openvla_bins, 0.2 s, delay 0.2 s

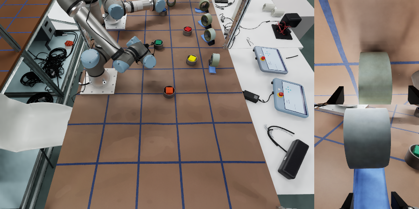R -104 -357 1226, -20 -36 91, 94 -33 7, 54. L 180 -1113 1692, -66 37 65, -2 86 -50, 88. Camera 989, -1 -50 -86

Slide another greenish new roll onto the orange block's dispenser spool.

128 128 128 128 128 128 39 128 128 128 128 128 128 135
